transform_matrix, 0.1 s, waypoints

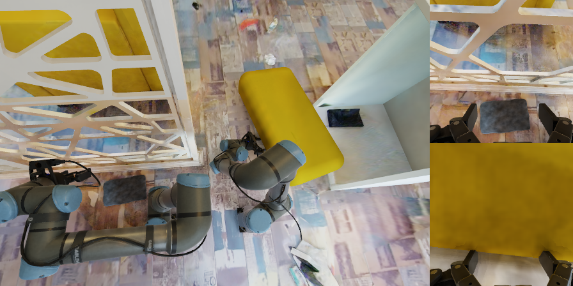R 455 -408 36, 9 -93 -37, -95 -19 26, 87. L 267 517 427, 50 -1 -87, 3 -100 3, 87. Camera 71 -1 1217, 33 -6 -94, -9 -100 4
right matrix: 0.314 -0.945 0.089 0.455 -0.323 -0.194 -0.926 -0.408 0.893 0.262 -0.367 0.036; gripper: 0.087
left matrix: 0.868 0.028 0.495 0.267 0.040 -0.999 -0.012 0.517 0.495 0.030 -0.869 0.427; gripper: 0.087

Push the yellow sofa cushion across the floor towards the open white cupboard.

right matrix: 0.360 -0.931 -0.055 0.458 -0.285 -0.054 -0.957 -0.417 0.888 0.360 -0.285 0.044
left matrix: 0.868 0.028 0.495 0.266 0.039 -0.999 -0.012 0.517 0.495 0.030 -0.869 0.426
